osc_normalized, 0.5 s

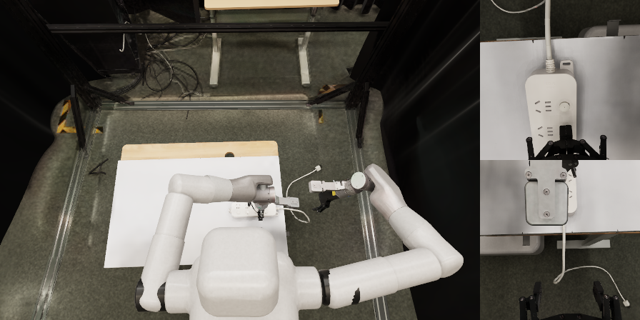R 330 -314 172, 0 50 -87, 100 -1 0, 69. L 314 -89 72, 0 -2 -100, -100 1 0, 0. Camera 12 14 1368, 39 -2 -92, -3 -100 0

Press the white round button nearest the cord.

[0.000, 0.000, 0.000, 0.000, 0.000, 0.000, -1.00, 0.003, -0.129, -0.041, 0.002, -0.006, -0.003, 1.00]
